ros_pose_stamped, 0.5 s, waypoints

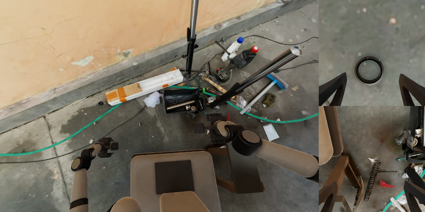R 309 -189 313, 1 -1 -100, 100 -1 1, 89. L 251 376 49, -1 -34 -94, -100 -2 1, 71. Camera 256 98 946, 28 -6 -96, -6 -100 4
right_pose: {position: {x: 0.3086, y: -0.1887, z: 0.3132}, orientation: {x: 0.711, y: 0.703, z: 0.000, w: 0.009}}
right_gripper: {position: 0.0888}
left_pose: {position: {x: 0.2512, y: 0.3763, z: 0.0487}, orientation: {x: 0.704, y: -0.689, z: 0.119, w: 0.126}}
left_gripper: {position: 0.0710}

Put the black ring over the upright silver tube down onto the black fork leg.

left_pose: {position: {x: 0.2568, y: 0.3764, z: 0.0138}, orientation: {x: 0.700, y: -0.693, z: 0.124, w: 0.120}}
left_gripper: {position: 0.0720}
